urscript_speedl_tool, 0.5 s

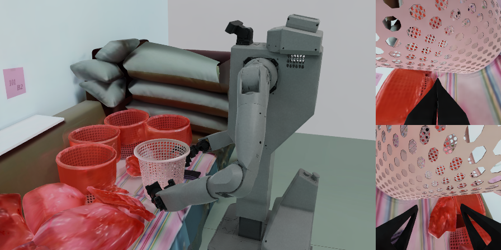R -84 883 1815, -83 23 -51, -40 -88 25, 89. L -181 903 1538, -32 21 92, 42 91 -6, 0. Camera 1016, 0 34 94, 100 0 0

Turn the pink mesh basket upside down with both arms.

speedl(in_tool([0.002, 0.002, 0.001, 0.00, 0.00, 0.00]), a=5) # right
rq_move(2) # right
speedl(in_tool([0.008, 0.011, 0.006, 0.00, 0.00, 0.00]), a=5) # left
rq_move(255) # left
